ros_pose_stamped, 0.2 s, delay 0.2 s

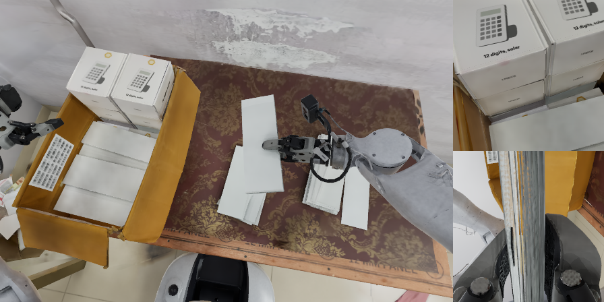R 473 -63 297, 8 93 -36, 0 -36 -93, 16. L 455 453 384, 90 -36 -26, -38 -93 -2, 120. Camera 247 -1 849, 34 6 -94, 16 -99 0
right_pose: {position: {x: 0.4729, y: -0.0633, z: 0.2973}, orientation: {x: -0.824, y: 0.021, z: -0.032, w: 0.565}}
right_gripper: {position: 0.0160}
left_pose: {position: {x: 0.4550, y: 0.4527, z: 0.3845}, orientation: {x: 0.779, y: -0.159, z: 0.597, w: 0.108}}
left_gripper: {position: 0.1202}

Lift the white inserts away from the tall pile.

right_pose: {position: {x: 0.4594, y: -0.0152, z: 0.3399}, orientation: {x: -0.731, y: 0.005, z: -0.005, w: 0.682}}
right_gripper: {position: 0.0000}
